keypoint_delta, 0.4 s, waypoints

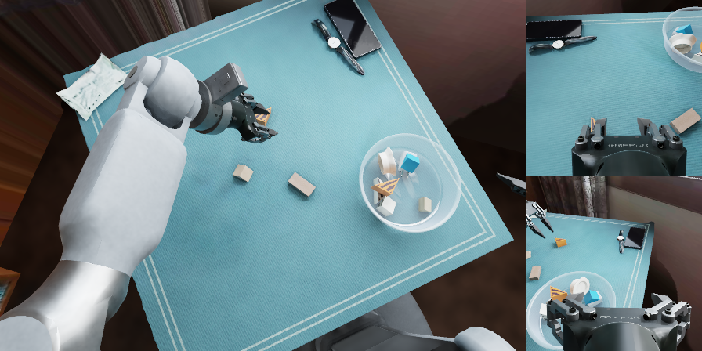R 456 580 173, -54 58 61, 77 4 64, 102. L 20 675 274, 53 82 21, 37 0 -93, 49. Camera 764, 0 97 23, 100 -1 0

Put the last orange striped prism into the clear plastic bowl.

L461532526500502503490501508
